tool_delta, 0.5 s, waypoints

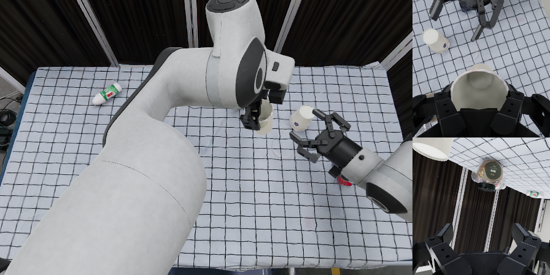R 267 671 294, -63 21 75, -73 18 -66, 85. L 130 600 288, 31 94 -13, -35 -1 -94, 62. Camera 858, -1 94 35, 100 1 0

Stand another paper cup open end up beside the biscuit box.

R498502480499500500500 L456545517502491495501
